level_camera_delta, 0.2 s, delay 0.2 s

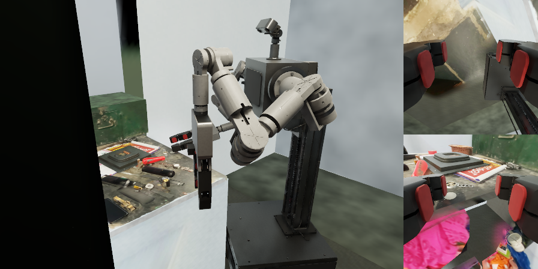R -178 619 1525, -95 26 -17, -19 -5 98, 106. L 1 506 787, 1 100 1, -8 -1 100, 106. Camera 656, 0 34 94, 100 0 0

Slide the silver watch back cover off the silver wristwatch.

R502502513503502494499 L500500500500500500500
